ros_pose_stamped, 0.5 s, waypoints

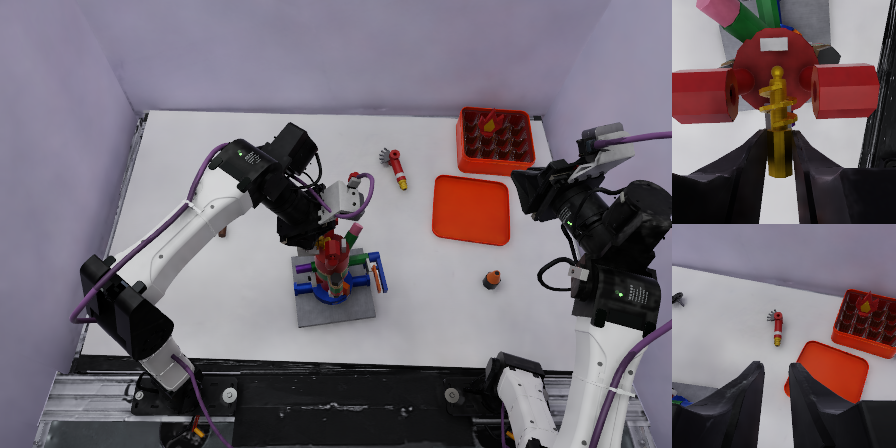R 261 -282 402, 95 30 -12, 30 -95 -8, 17. L 237 56 231, -1 -51 -86, -100 -4 3, 17. Camera -166 15 965, 51 0 -86, 0 -100 0
right_pose: {position: {x: 0.2606, y: -0.2824, z: 0.4020}, orientation: {x: -0.743, y: -0.087, z: -0.651, w: 0.128}}
right_gripper: {position: 0.0168}
left_pose: {position: {x: 0.2372, y: 0.0565, z: 0.2310}, orientation: {x: 0.697, y: -0.666, z: 0.180, w: 0.195}}
left_gripper: {position: 0.0167}

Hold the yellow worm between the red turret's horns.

right_pose: {position: {x: 0.2608, y: -0.2826, z: 0.4021}, orientation: {x: -0.746, y: -0.083, z: -0.648, w: 0.126}}
right_gripper: {position: 0.0172}
left_pose: {position: {x: 0.2392, y: 0.0525, z: 0.2330}, orientation: {x: 0.696, y: -0.667, z: 0.185, w: 0.192}}
left_gripper: {position: 0.0000}
